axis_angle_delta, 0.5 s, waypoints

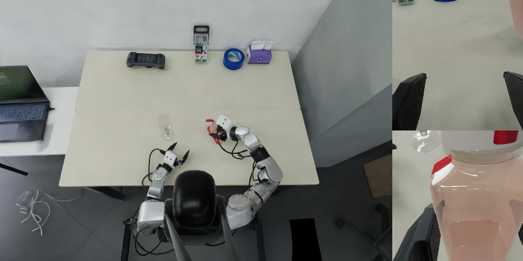R 371 -82 121, 38 70 -60, 88 -47 1, 54. L 299 63 61, 84 -53 -15, -54 -84 0, 63. Camera -48 10 1067, 40 -1 -92, 1 -100 2

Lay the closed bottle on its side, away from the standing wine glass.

right position: -1.1 -6.3 -2.4; rotation: -0.91 0.40 0.13 34.9; gripper: 1.4
left position: 0.0 0.0 0.0; rotation: 0.81 -0.47 -0.34 0.1; gripper: 6.4
